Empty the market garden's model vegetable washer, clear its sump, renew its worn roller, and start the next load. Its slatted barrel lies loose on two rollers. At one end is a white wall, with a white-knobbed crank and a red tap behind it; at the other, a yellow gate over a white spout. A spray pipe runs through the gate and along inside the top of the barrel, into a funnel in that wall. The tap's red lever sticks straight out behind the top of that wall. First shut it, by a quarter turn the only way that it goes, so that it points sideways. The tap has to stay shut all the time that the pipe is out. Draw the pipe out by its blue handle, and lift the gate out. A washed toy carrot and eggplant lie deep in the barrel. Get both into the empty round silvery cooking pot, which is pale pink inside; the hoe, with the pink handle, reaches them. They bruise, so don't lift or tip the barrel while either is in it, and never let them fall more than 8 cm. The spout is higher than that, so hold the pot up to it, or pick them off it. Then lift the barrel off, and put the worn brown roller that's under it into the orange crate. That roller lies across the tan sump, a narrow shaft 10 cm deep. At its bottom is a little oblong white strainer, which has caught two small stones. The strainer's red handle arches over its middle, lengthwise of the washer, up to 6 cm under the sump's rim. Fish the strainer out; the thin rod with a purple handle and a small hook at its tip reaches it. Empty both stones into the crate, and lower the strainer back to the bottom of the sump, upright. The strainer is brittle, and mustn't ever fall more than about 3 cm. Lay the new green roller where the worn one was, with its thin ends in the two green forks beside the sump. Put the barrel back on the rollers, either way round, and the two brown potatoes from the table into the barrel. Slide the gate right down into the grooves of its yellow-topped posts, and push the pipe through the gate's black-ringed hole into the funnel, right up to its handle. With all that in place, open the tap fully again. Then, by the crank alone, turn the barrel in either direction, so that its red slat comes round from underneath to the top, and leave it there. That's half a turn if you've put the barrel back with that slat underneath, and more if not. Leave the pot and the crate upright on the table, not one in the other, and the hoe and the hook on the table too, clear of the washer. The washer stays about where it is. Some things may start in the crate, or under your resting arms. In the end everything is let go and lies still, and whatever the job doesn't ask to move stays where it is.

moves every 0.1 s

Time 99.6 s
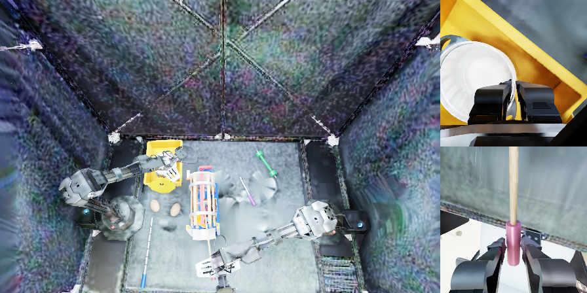C563 R495765253480596482596523515017 L439797363502597525435482574004

R499481495498499505490 L497505498
R500481495498499505490 L497505498
R500481495498500504490 L496505497
R501482495499499504490 L496504498
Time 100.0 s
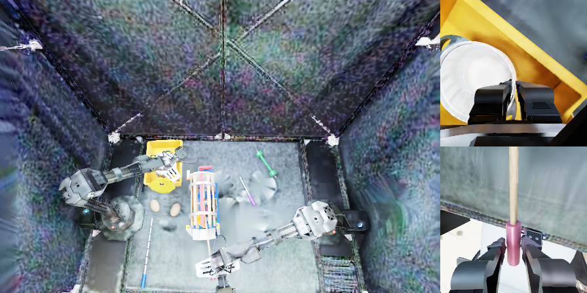C563 R494765253479596481596524514017 L439797363502597525435482574004

R500481495499499504490 L496505498
R500481495498499504490 L496505498
R500481495498499504490 L496505498
R499481495498499505490 L497504498
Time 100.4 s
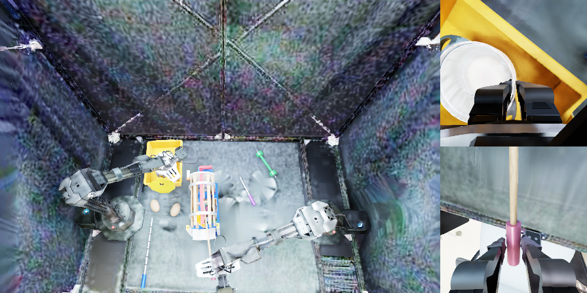C563 R495765253480596482596523515017 L439797363502597525435482574004

R499481494498499505490 L496505498
R499481495498500505490 L497504498
R500481495499499504490 L496505498
R500481495499499504490 L496505498
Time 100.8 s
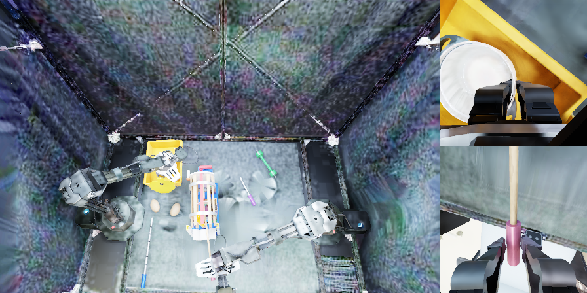C563 R495765253480596482596523515017 L439797363502597525435482574004

R500481495499499504490 L496505498
R499481494498499505490 L497504498
R499481494498499505490 L497504498
R499480494498499505490 L496505498
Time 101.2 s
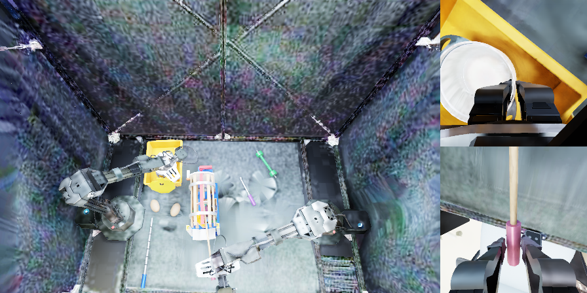C563 R495765253480596482596523515017 L439797363502597525435482574004

R500481495498499504490 L496505498
R500481495498500504490 L496505498
R500482495499500504490 L496505498
R499481495499499505490 L497504498
R499481494498499505490 L496505498
R500481494498499505490 L496505498
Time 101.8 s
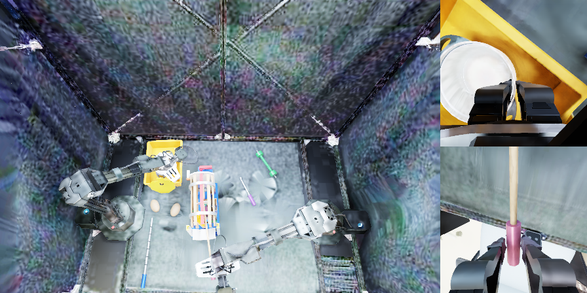C563 R494765253479596482596523515017 L439797363502597525435482574004

R500481494498499504490 L496505498
R501481495498499504490 L496505498
R500480494498499504490 L496505498
R500481495498499504490 L496505498
